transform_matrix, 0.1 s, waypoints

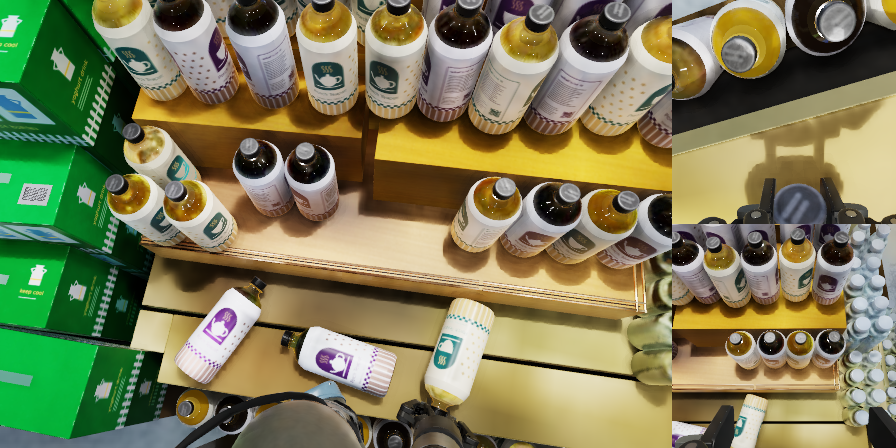R 380 -365 703, 48 1 -88, 0 -100 -2, 88. L 235 -181 41, 32 -10 -94, 28 96 0, 32. Camera 271 -47 953, 31 11 -95, 15 -99 -6
right matrix: 0.877 -0.005 0.480 0.380 -0.012 -1.000 0.012 -0.365 0.480 -0.016 -0.877 0.703; gripper: 0.088
left matrix: -0.903 0.285 0.322 0.235 0.268 0.959 -0.096 -0.181 -0.336 0.000 -0.942 0.041; gripper: 0.032

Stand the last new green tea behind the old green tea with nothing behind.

left matrix: -0.901 0.286 0.325 0.238 0.270 0.958 -0.095 -0.182 -0.338 0.002 -0.941 0.064; gripper: 0.000
